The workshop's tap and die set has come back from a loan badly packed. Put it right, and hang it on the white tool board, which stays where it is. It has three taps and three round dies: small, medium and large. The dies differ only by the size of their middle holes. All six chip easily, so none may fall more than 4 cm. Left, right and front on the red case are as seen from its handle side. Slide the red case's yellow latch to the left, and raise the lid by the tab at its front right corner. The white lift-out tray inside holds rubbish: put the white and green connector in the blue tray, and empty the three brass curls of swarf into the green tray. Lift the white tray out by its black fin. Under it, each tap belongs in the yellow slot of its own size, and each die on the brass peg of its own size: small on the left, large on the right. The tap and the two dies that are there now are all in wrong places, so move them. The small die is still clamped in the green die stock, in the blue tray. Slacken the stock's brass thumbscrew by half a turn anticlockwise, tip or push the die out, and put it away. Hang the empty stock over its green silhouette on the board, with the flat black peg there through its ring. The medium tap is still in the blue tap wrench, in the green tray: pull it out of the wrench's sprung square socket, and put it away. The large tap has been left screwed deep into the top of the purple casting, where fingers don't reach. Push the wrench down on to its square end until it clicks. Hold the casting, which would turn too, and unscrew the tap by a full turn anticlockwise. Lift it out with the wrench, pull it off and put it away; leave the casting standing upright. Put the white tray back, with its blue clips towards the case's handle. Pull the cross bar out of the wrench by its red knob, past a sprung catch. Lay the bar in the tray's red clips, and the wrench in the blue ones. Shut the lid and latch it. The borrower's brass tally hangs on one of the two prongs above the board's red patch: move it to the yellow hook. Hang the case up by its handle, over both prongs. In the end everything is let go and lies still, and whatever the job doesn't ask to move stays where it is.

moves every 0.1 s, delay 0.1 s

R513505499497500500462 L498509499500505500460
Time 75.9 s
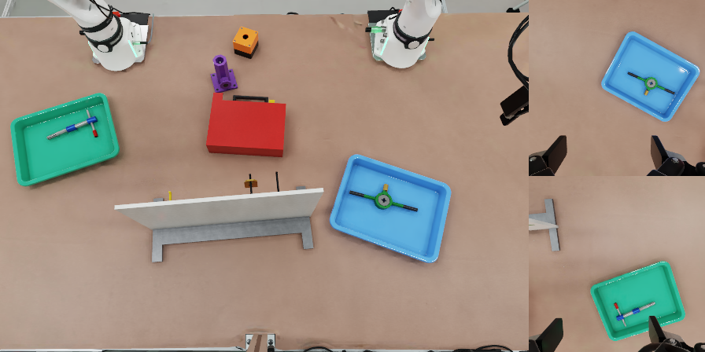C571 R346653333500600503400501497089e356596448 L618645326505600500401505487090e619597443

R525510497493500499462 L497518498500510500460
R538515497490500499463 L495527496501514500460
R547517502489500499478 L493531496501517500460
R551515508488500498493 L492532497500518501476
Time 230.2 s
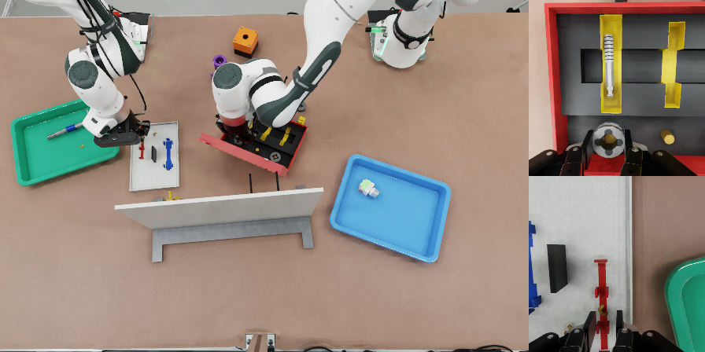C571 R387758372499600500401499489026e363599436 L473758370500600500591500459036e568633416

R506515495 L501502499500509500490
R506514495 L501502499500511500490
R506513495 L501503499500511500490
R506513494 L501503499500500500490
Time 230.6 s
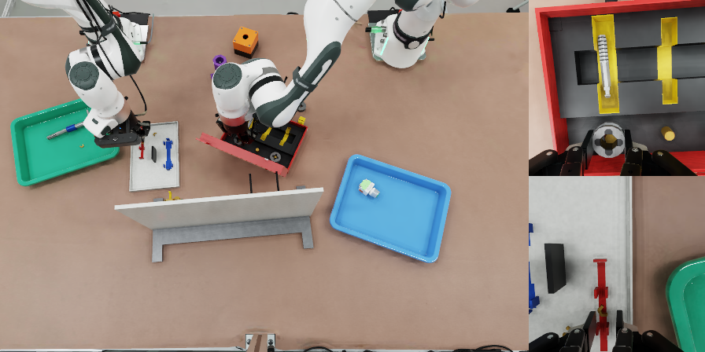C571 R387759371499600499401499490026e363600434 L473758370500600500587500451036e568633416

R505512496 L501503498500490500490
R504511498 L501504498500483500490
R503508499 L501504499500480499490
R502504500 L501504499500491500490
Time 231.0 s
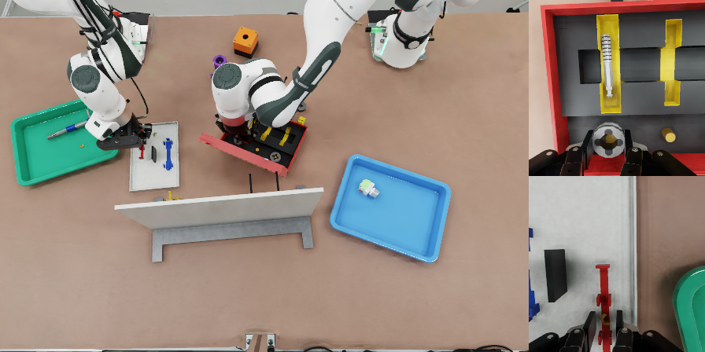C571 R389762370500600500400500490026e363601431 L473758370500600501592500460036e568634416

L502505499500502500490
L502505499500505500490
R499499502 L502505499500504500490
R499499502 L502505499
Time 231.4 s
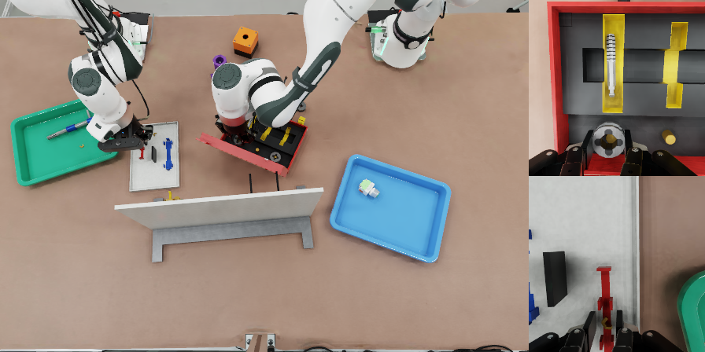C571 R389762370501600500400501490026e363602429 L473758370500600500591500459036e568634416

R499499502 L502505499
R499499502 L502505499
R499499502 L502505499
R499499502 L502505499
R499499502 L502505499
R499499502 L502505499
R499499502 L502505499
R499499502 L502505499
R499499502 L502505499
R499499502 L502505499
R499499502 L502505499
R499499502 L502505499
R499499502 L502505499
R499499502 L502505499
R499499502 L502505499
R499499502 L502505499
R499499502 L502505499
R499499502 L502505499
R499499502 L502505499
L502505499
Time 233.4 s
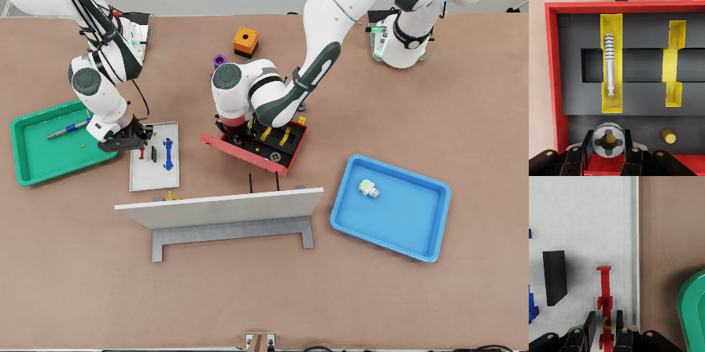C571 R389762370500600500400501490026e363602430 L473758370500600500591500458036e568634416

L502505499
R500499500500500500474 L502500500
R500499499500500500474 L503495500
R500499499500500500475 L503490501
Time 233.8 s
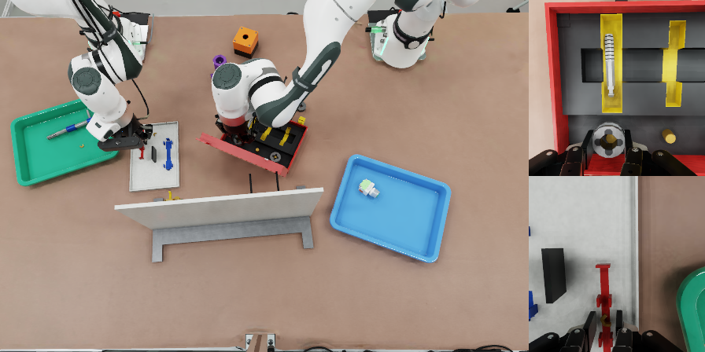C571 R389762371500600500401500490011e363602430 L473758370500600500591500458036e568634416

R500499498500501500489 L504486501
R500499498500501500489 L505481504
R500499498500501500489 L506477507
R500499498 L508472511
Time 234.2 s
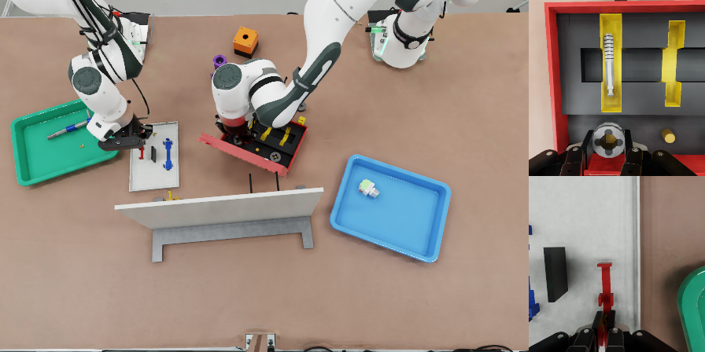C571 R389762371500600500400500490011e363602430 L473758370500600501591501458036e568633416

R500499498 L510469514
R500499498 L511476511
R500499498 L511485508
R500499498 L511493504
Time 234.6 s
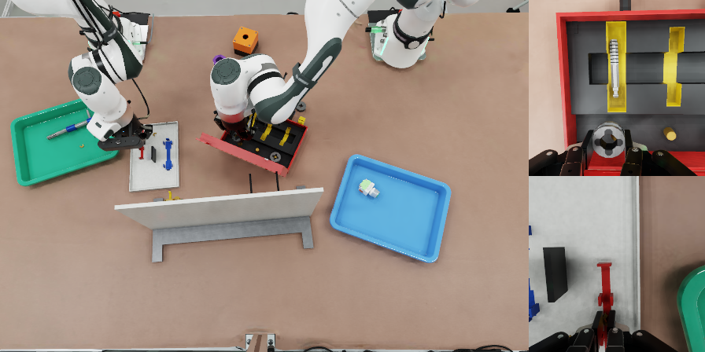C571 R389762371500600500400500491011e363602430 L472755371499600501591501458036e569632416

R500499497 L509498501
R500499497 L508497500
R500499497 L505498499
R500499497 L503500498
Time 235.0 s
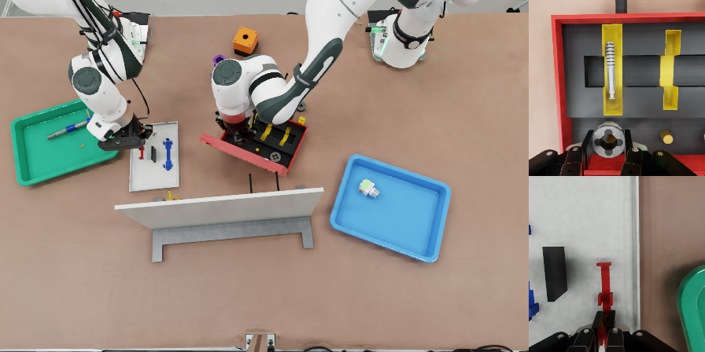C571 R389762371500600501400500491011e363602430 L474756371500600501591500458036e569632416

R500500497 L502500497
L501500496
L499499494
L497499493
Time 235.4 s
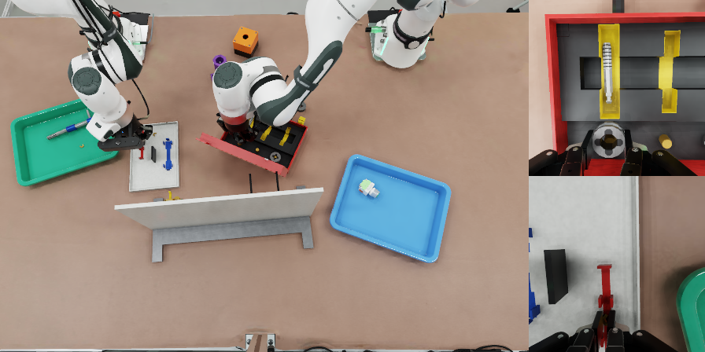C571 R389762370500600500400500491011e363602430 L475758371501600502591500458036e568633416

L496497493
L497497494
L497496495
L498496495
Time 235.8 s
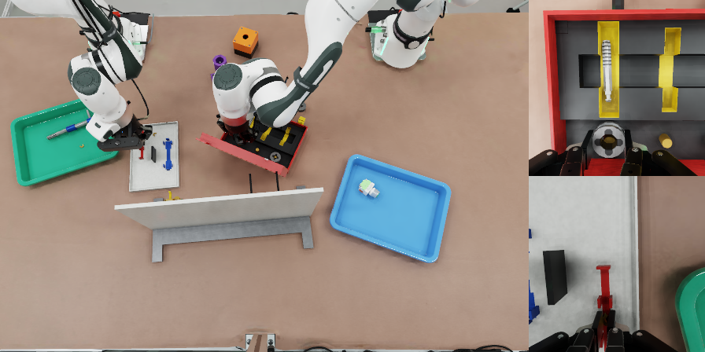C571 R389762370500600500400500491010e363602430 L474758371501600502591500459036e568633415

L498496495
L498496495
L497496496
L497497497
L498497499
hold
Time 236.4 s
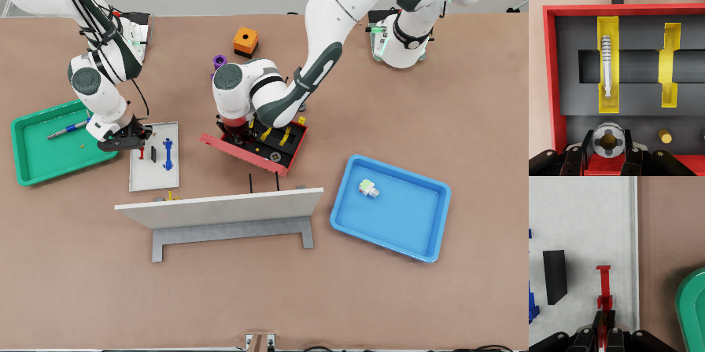C571 R389762370500600500400500491010e363602430 L474758369500600501591500458036e568633415

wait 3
R500492501 L501500501
R500483501 L500501501
R501473500
R501464500 L500502501
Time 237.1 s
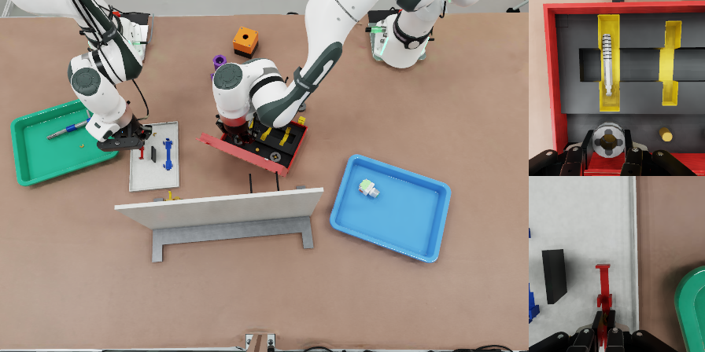C571 R389761370501600502400501492010e363601433 L474758369500600501591500458036e568633415

R491457499 L501502501
R480453498 L501502501
R480463499 L501502501
R469476499 L501503501
